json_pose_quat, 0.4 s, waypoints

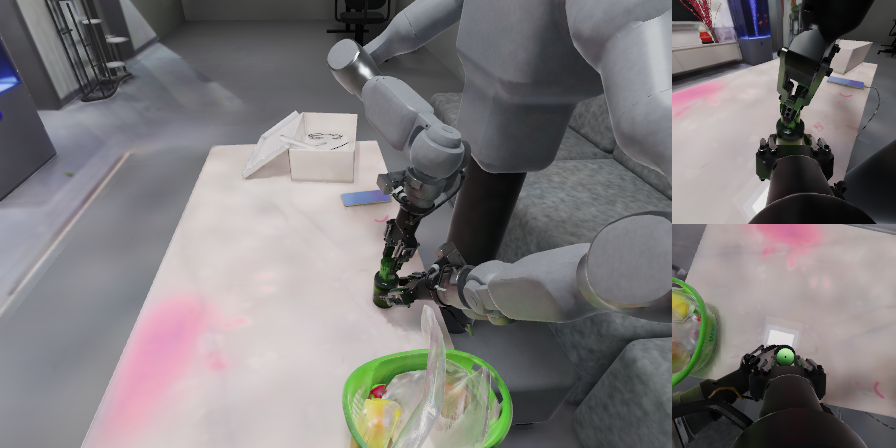R 229 95 109, 23 4 -97, 22 -98 1, 34. L 230 95 42, 50 -61 -62, -78 -63 0, 58. Camera 396 708 713, -6 -79 -61, -100 7 0
{"right": {"position": [0.229, 0.095, 0.109], "rotation": [0.008, -0.987, -0.108, -0.115], "gripper": 0.034}, "left": {"position": [0.230, 0.095, 0.042], "rotation": [0.188, 0.811, -0.387, 0.396], "gripper": 0.058}}

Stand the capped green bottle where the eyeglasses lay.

{"right": {"rotation": [0.009, -0.988, -0.108, -0.113], "gripper": 0.058}, "left": {"rotation": [0.189, 0.811, -0.387, 0.396], "gripper": 0.017}}
